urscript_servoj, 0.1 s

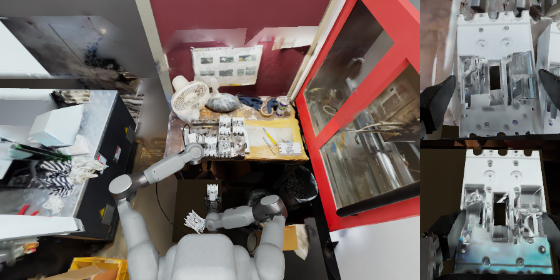R joints -9 69 -86 96 95 24 71, 425 -9 -208, 67 0 -74, 0 -100 0, 74. L joints -21 -61 56 -88 -137 19 -74, 655 92 94, 53 5 -85, 14 -99 3, 82. Camera 65 -26 1229, 49 3 -87, 1 -100 -2
servoj([-0.1620, 1.2003, -1.5016, 1.6752, 1.6638, 0.4245, 1.2478]) # right
rq_move(66) # right
servoj([-0.3733, -1.0672, 0.9755, -1.5300, -2.3960, 0.3298, -1.2939]) # left
rq_move(47) # left

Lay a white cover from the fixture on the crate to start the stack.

servoj([-0.1633, 1.2016, -1.5013, 1.6718, 1.6694, 0.4212, 1.2455]) # right
rq_move(39) # right
servoj([-0.3894, -1.0717, 1.0206, -1.5162, -2.3973, 0.3173, -1.2643]) # left
rq_move(58) # left
